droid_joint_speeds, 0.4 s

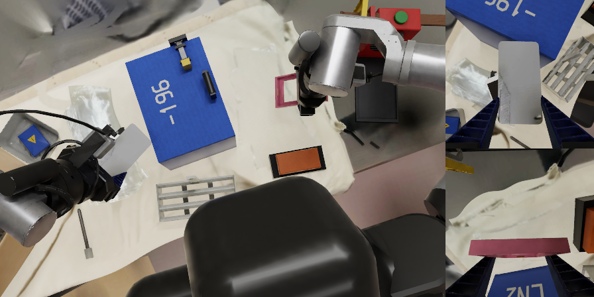R joints -69 -73 73 -112 -74 69 76, 362 -248 120, 10 -7 -99, -95 28 -12, 73. L joints -31 89 -41 -131 79 45 98, 314 189 167, 25 -46 -85, -87 -50 1, 62. Camera 125 9 1110, 16 -5 -99, -30 -95 0

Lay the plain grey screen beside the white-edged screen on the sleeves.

[-0.22, 0.28, 0.08, 0.31, 0.08, 0.38, 0.07, 0.69, -0.03, -0.14, -0.02, 0.35, -0.02, 0.02, -0.03, 0.79]
